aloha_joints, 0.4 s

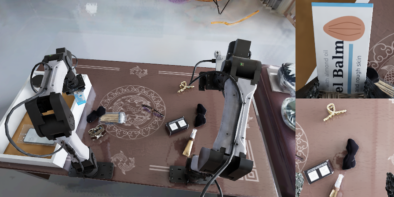R joints -13 77 100 -83 -6 -12, 281 -277 313, 49 -1 -87, -2 -100 0, 94. L joints 16 98 88 -70 -1 -13, 333 334 157, 15 7 -99, 48 -88 1, 41. Camera -158 -44 858, 55 3 -83, 5 -100 -1
[0.286, 1.717, 1.540, -1.228, -0.025, -0.222, 0.43, -0.234, 1.352, 1.741, -1.453, -0.098, -0.201, 1.00]

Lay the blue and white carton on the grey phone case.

[0.435, 1.616, 1.431, -1.230, -0.053, -0.327, 0.37, -0.234, 1.352, 1.741, -1.453, -0.098, -0.201, 1.00]
